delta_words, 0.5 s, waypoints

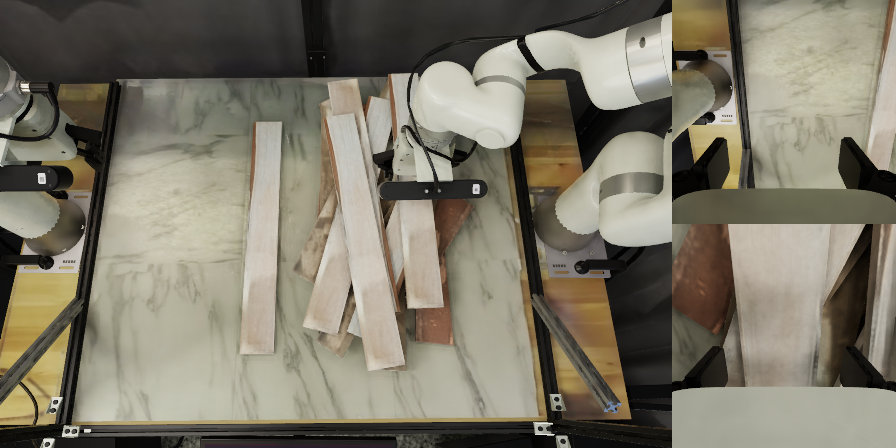R 147 859 415, -2 100 0, -100 -2 -3, 88. L -411 654 339, 0 100 0, 100 0 0, 89. Camera 954, -1 94 34, 100 1 0

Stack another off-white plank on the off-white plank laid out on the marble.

R right 2 down 12 near 1 tipaway 0 close 33 L right 0 tipaway 0
